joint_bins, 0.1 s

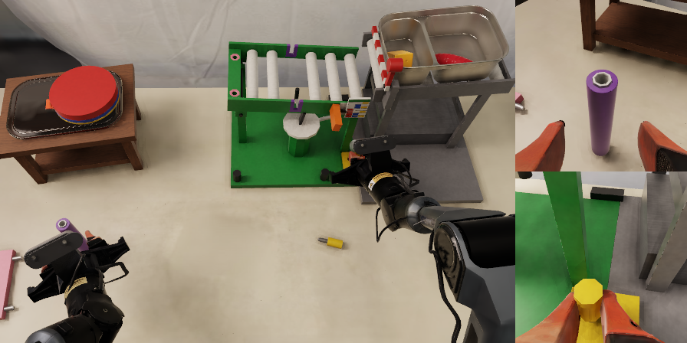R joints 7 121 -56 -8 -29 6, 502 -234 58, 84 14 -52, 16 -99 0, 16. L joints -32 81 -18 -89 -52 39, 280 310 127, 74 46 -50, 52 -85 0, 51. Camera -2 -8 849, 51 -1 -86, -2 -100 0

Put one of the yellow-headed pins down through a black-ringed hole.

128 128 128 128 128 128 0 128 128 128 128 128 128 128
